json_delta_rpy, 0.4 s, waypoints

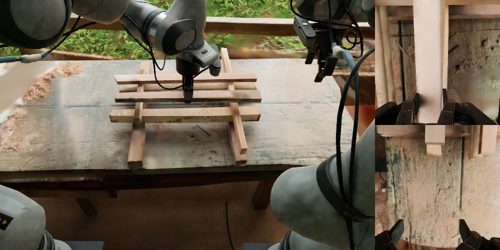R 537 -444 237, 0 0 -100, 100 4 0, 89. L 521 -43 139, 0 0 -100, -100 -5 0, 37. Camera -180 -37 797, 66 -1 -75, 1 -100 2

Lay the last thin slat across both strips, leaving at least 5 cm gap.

{"left": {"position": {"x": 0.9, "y": -0.9, "z": -21.5}, "rotation": {"roll": -0.4, "pitch": -0.4, "yaw": 0.0}, "grip": 0.00}}
